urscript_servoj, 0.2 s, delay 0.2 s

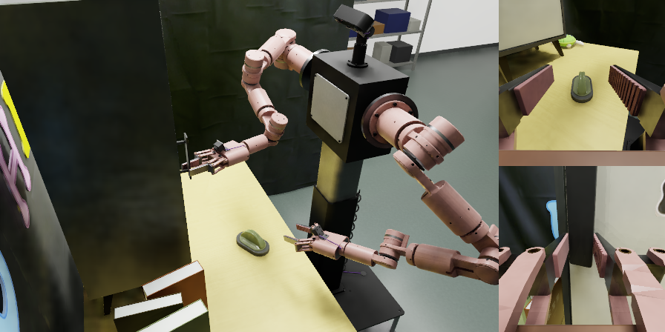R joints -4 120 -9 -46 -9 70 109, 553 128 481, 92 38 9, 38 -92 1, 28. L joints -47 -61 136 -121 -27 -13 35, 239 187 182, 48 -84 -25, -87 -50 0, 64. Camera 691 1009 1090, -28 -78 -56, -94 34 0
servoj([-0.0664, 2.0857, -0.1534, -0.8089, -0.1633, 1.2149, 1.9068]) # right
rq_move(167) # right
servoj([-0.8268, -1.0709, 2.3806, -2.1123, -0.4647, -0.2239, 0.6137]) # left
rq_move(54) # left

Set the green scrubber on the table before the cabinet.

servoj([-0.0746, 2.0909, -0.1477, -0.7937, -0.1740, 1.2087, 1.9076]) # right
rq_move(65) # right
servoj([-0.8236, -1.0827, 2.3803, -2.1114, -0.4623, -0.2154, 0.6206]) # left
rq_move(51) # left
